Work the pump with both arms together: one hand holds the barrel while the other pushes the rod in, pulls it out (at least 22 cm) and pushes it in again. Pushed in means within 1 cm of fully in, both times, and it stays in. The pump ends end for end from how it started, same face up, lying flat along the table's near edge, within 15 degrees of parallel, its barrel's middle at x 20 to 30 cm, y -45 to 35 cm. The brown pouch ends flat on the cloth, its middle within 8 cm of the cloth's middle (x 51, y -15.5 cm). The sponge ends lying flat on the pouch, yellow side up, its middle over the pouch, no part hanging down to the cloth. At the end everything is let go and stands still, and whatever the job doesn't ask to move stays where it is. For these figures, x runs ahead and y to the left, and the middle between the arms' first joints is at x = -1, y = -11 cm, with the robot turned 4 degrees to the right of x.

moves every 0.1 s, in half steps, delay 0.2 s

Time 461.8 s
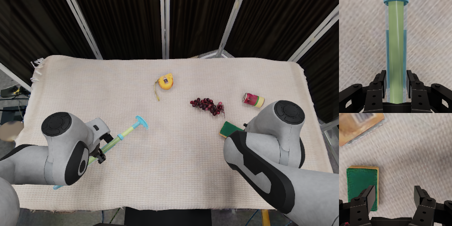C568 R578688293501600500454500411052e563552203 L435695284499600498571500429026e436551203

R581506479 L485492487504470498490
R584510481498504503500 L485492487504470498490
R586512482498504503500 L483492486504468498490
R597514484498504503500 L481492485503464499490
R579512483 L485492487503470499490
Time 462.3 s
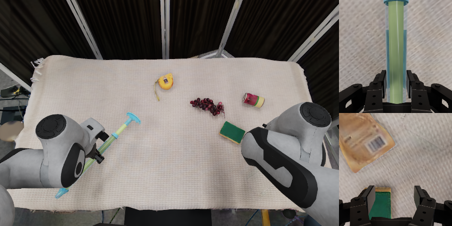C568 R593687293502600501449501414052e566552204 L433695282499600498582500443026e435550202

R582512482498502503500 L486492485503470499490
R582512482497504505500 L484492484503468499490
R591510483499504506500 L482494483504464498490
R573510482499504506500 L484492484504472498490
R575510481498504508500 L484492484504472498490
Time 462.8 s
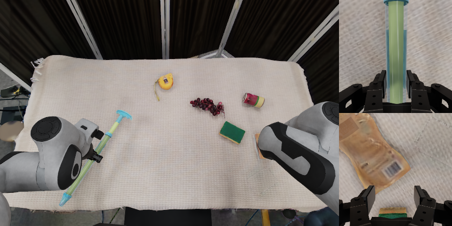C568 R609688294503600501445502417052e569554209 L430695281499600498592500460026e436550200

R577510482498504508500 L484492484504468500490
R585510484499504509500 L484492484504464500490
R567508483499504509500 L487492486504472500490
R573510482499502509500 L485492487504470500490
R574510483499502509500 L483492486505468499490
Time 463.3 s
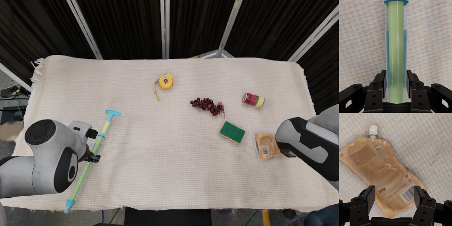C568 R624689294504600500442502419052e573556214 L427695278499600498597500477026e436550199

R585508484499502509500 L481492485505464499490
R569506484499502509500 L485494487505472499490
R572508483501500510500 L481494485504464500490
R572508486501500510500 L479494484504456500490
R553506484501498510500 L474494481504448500490
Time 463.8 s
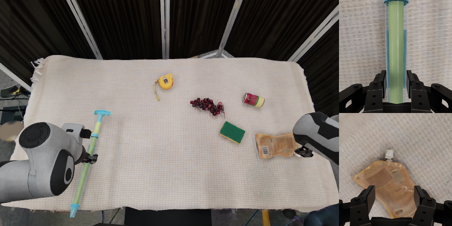C568 R638690294504600499440502420052e577559219 L425695276500600498600500495026e436550197

R533504482501498510500 L471492479504444500490
R510504483501498510500 L470492476505442499490
R498502483501498510500 L470492476505442499490
R495500481504498509500 L470492476504442500490
R493498480504498509500 L470492476504440500490
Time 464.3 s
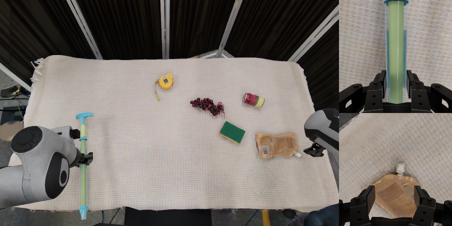C568 R646691295504600498440501420052e580561222 L420695273500600498596501528026e437550195

R497498482502498508500 L470492476504440500490
R497498482 L471492474504440500490
R496496486 L469492473504442500490
R495496493 L469492473504442500490
R493494496 L468492472504442500490
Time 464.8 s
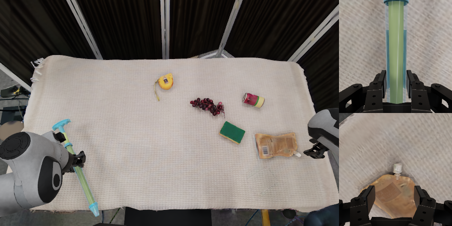C568 R646691293500600499440499420052e581561222 L415695270500600498579501561026e438550193

R493494496 L468492472503442502490
R493494496 L466494471503440502490
R492494498 L466496471503440502490
R494496499 L466502471504440500490
L465508473504442500490
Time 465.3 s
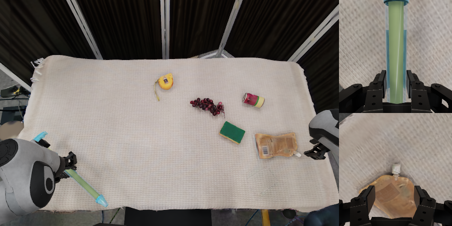C568 R645691292499600499440499420052e581561221 L409695265500600498553502585026e440550191

L467520474503442502490
L469530478503442502490
R501502503 L477546484503442502490
R501502503 L484558491503446499490
L491556495501458498490
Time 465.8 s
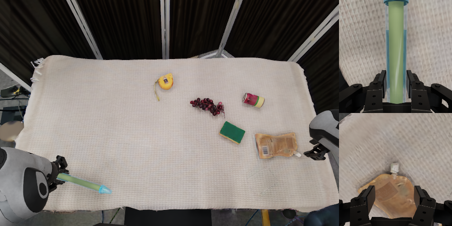C568 R645690292499600500440499420052e580560220 L404697261499600499519501598026e440550193

L496556500499472497490
R503502502 L496552502499484497490
R503502502 L496546507501490498490
R503502502 L495540509501494498490
R503502502 L495536509
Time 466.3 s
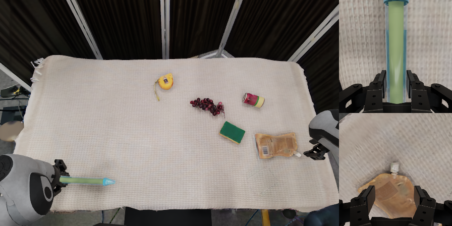C568 R645690292499600500440499420052e580560220 L403705259499600499502501600026e436550201

R503502502 L493534508
R503502502 L492534509
R503502502 L491532511
R503502502 L493528512
R503502502 L493522512
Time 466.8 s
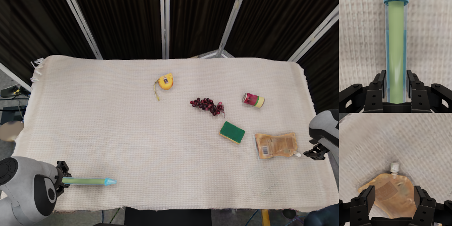C568 R645690292499600500440499420052e580560220 L403709259499600499501501600026e432551207

R503502502 L496516511
R503502502 L494514510
R503502502 L494512510
L494512510
L495512509
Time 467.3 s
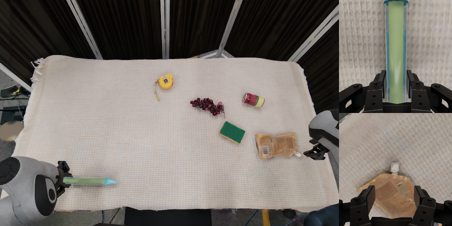C568 R645690292499600500440499420052e580560220 L403710259500600499501501600026e429552210

L497510505
L500506504
hold
hold
hold
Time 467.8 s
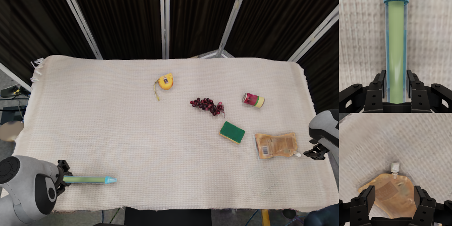C568 R645691292499600500440499420052e580560220 L402712260500600500500500600026e427552212

hold
hold
L499498497
L499498497
L499498497
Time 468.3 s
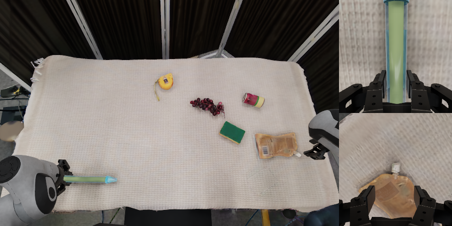C568 R645691293500600500440500420052e581561221 L402712261500600500500500600026e427553212

L499498497
L499498497
R507526492500498500494 L499496497500500500530
R515554486500498500494 L499496497500500500530
R519582483500498500494 L499470497500500500530
R520600481 L499442497500500500522
R515594486 L498428499502502501511
R507582492503494502500 L501410505503520502500
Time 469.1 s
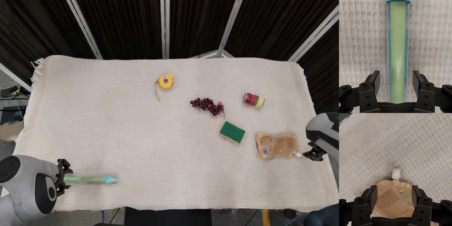C568 R648699291501600499440499420046e583563225 L402711260501600498499502600056e429552209

R502566501503494502500 L504404505505536503500
R499546506505496503500 L509410505506548501500
R498530508505496503500 L513416505507554500500
R499518509505496503500 L518428508505556499500
R500510507 L522436510505558499500
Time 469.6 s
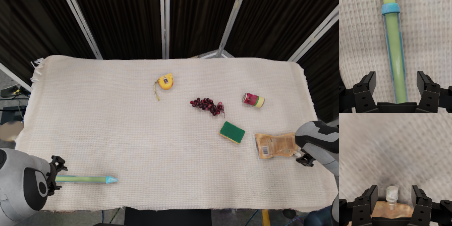C568 R648712289501600498441499420045e587569231 L401697261499600498519503598056e440550195

R500504507 L526444515504558498500
R499502506 L526448519504560498500
R499500506 L526452524504560498500
R499500506 L525456528504562498500
R500500504503498502460 L527460529504562498500
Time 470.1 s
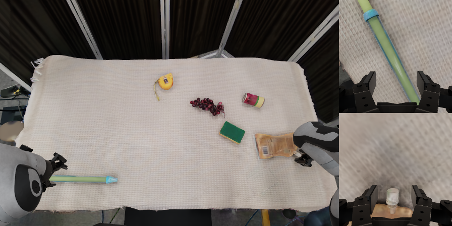C568 R649714289501600498441499419045e588570232 L404689263499600498551502586056e446551184

R501498503502500501460 L527464529503562499500
R499498502500500500460 L529468530501562498500
R499498502500500500472 L529472530501562498500
R497480501500500500484 L530474531501562498500
R497460501500500500484 L530478533502562497500
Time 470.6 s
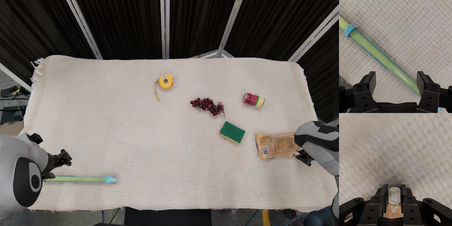C568 R649713290500600500442500419016e588570232 L407684268499600499578501562056e445552181

R488432500500500500484 L529482530502556497500
R479404500 L526486527501550498500
R470386497 L523490525499546497500
R443396495 L523494525499544497500
R420416491 L523496525498544496500
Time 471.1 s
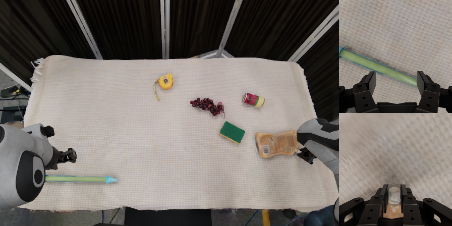C568 R648707292499600502442501418016e586568229 L411681273498600500594501535056e443552180

R398440485494502499490 L522498526498544496500
R413462478494502499490 L518500522498532496500
R413474475495502497490 L517502523498532496500
R412478477495504497490 L518504524498534496500
R405480480496504495490 L520504525498540496500
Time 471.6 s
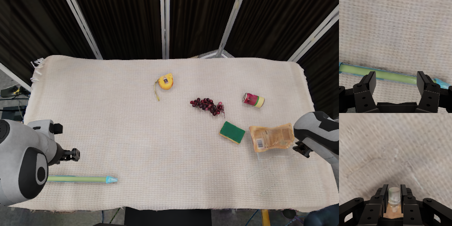C568 R635698295498600502443500418016e579562223 L413680275498600501599502515056e442552180

R422478483496502495490 L517504523498532496500
R416478486499502495490 L518504524498532496500
R413476487499502495490 L517504526498536496500
R403476488499502495490 L519502527498540496500
R421476485499502495490 L517504523498532496500
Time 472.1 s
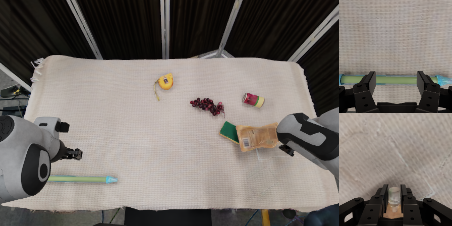C568 R621698297498600500443499418016e575559221 L415679278498600501600502496056e440551182

R418478486 L518504524498532496500
R417478485499502495490 L518504524497534498500
R408478487499504495490 L521502528497540498500
R426478485499502495490 L518504524497532498500
R420478487501502494490 L518504524498532496500
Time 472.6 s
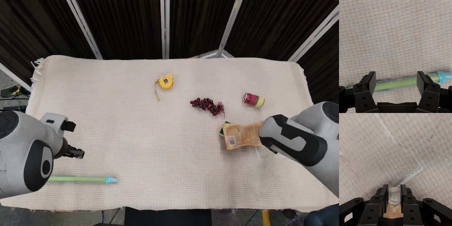C568 R606698298497600500442498418016e571558219 L417679281498600501597502478056e439551184

R418480486501502494490 L518504524496534495500
R410480488501502494490 L519502527498540496500
R428480484499502495490 L517502523498532496500
R425480487500502493490 L518504524497532498500
R423480486501502494490 L520504525497534498500
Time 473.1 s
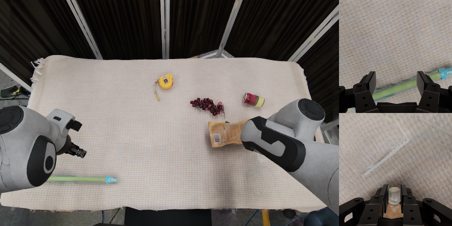C568 R590698300497600500443498418016e567557218 L419678284499600501592502461056e438551186

R413480487501502494490 L521504528497540498500
R430480485501502494490 L518504524497532498500
R427480486501502494490 L518504524497532498500
R425478487501502494490 L518504524495536497500
R416480489501502494490 L521502528495540497500
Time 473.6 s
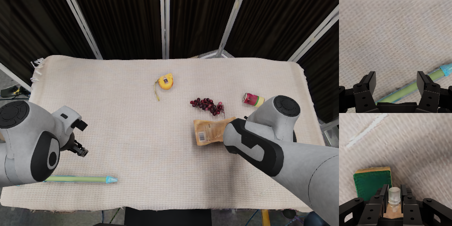C568 R576698302497600499443498418016e564556218 L422678286498600501584502445056e437550188

R434480487501502494490 L518502524498532496500
R431480488501502494490 L519502527498532496500
R430480490501502494490 L519504527497534498500
R421480494502502492490 L521504528497538498500
R438480492502502492490 L518504524497532498500
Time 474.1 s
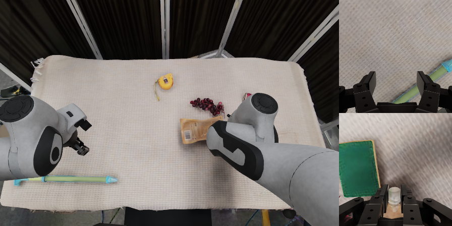C568 R561698303497600499443497418016e560556218 L424677289499600501572502431056e436550190

R433480496502502492490 L520504525497534498500
R431482500502502492490 L521502528497536498500
R421482505502502492490 L523502529497540498500
R440484505501502494490 L520502525497532498500
R445510503500502493490 L521504528497532498500
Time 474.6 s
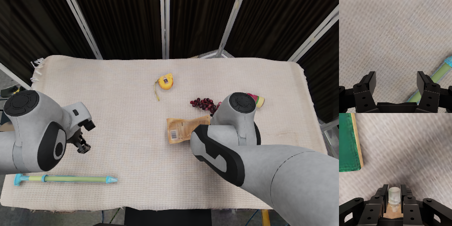C568 R546697304497600500443498418016e557557218 L426677293499600501558502419056e435550193

R451536504500502493490 L522504531497536498500
R453558505498504492490 L523502532497540498500
R466576508500502493490 L528502539497548498500
R479586509500502493490 L534500545497554498500
R493574508501502494490 L539500552497558498500
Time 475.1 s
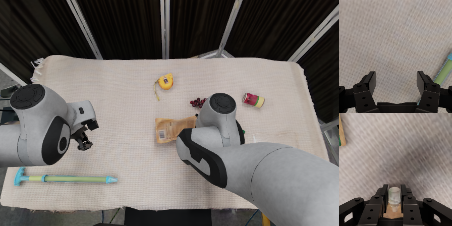C568 R535702304497600499442498418016e554559222 L429676296499600501541502409056e435550196

R502556508501502494490 L542500559497560498500
R505532507501502494490 L542500559497554498500
R505514507502502492490 L540502555497548498500
R506502506502502492530 L542502547497534489500
R505498503502502492530 L545500537497522477500
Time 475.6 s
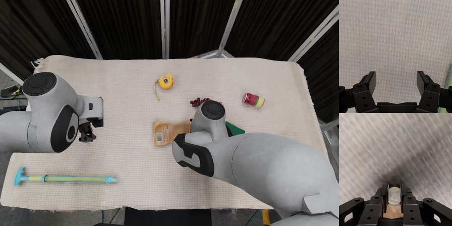C568 R534713305497600499442497418016e552564231 L434675305499600502509502400056e435550202

R506470501501502494530 L555498534497512466500
R506440501501502494519 L560494532499508458500
R506436497501500494506 L550494529499506465500
R522418494500500493500 L550494529499506465500
R538408490500500493500 L553494528499506465500
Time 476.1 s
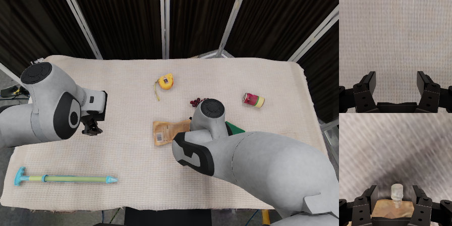C568 R533710307497600500442498419046e553563229 L441674309514599501502500400056e435551207

R553402489499500495500 L555494529500506463500
R576422493499496495539 L557494530500504463529
R595444492499494495539 L556494532500504463529
R607466494499492495537 L556494532501504462528
R583482488498494496524 L546496529502506471517
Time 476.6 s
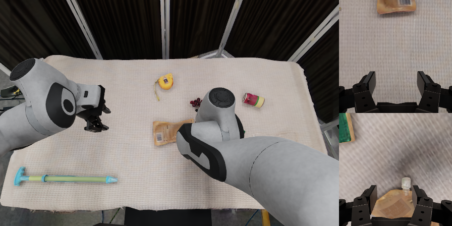C568 R541696309498600501442500419060e555558222 L447672312533594500502499400068e435552210

R580488488498492496512 L545496530502506471506
R580490488498490496500 L548494530503504470500
R590488492497490498500 L554492531504504465500
R572488491497492498500 L543494529502504471500
R576488495497494498500 L541494528503504470500
